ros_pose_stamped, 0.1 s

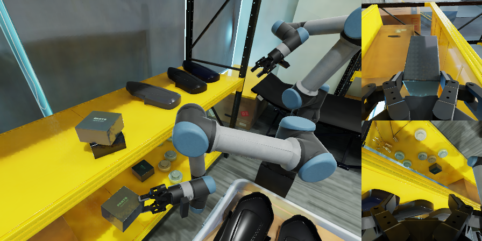R 304 -70 867, 53 47 -70, -67 74 0, 85. L 345 778 576, 49 87 7, -1 -7 100, 59. Camera -26 1004 1231, 53 -64 -55, -77 -64 0
right_pose: {position: {x: 0.3035, y: -0.0701, z: 0.8668}, orientation: {x: -0.330, y: 0.862, z: 0.138, w: 0.359}}
right_gripper: {position: 0.0849}
left_pose: {position: {x: 0.3451, y: 0.7781, z: 0.5761}, orientation: {x: 0.182, y: 0.659, z: 0.708, w: 0.175}}
left_gripper: {position: 0.0588}

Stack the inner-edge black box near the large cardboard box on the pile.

right_pose: {position: {x: 0.3035, y: -0.0702, z: 0.8670}, orientation: {x: -0.330, y: 0.862, z: 0.137, w: 0.359}}
right_gripper: {position: 0.0850}
left_pose: {position: {x: 0.3106, y: 0.7782, z: 0.6476}, orientation: {x: 0.146, y: 0.659, z: 0.723, w: 0.144}}
left_gripper: {position: 0.0188}
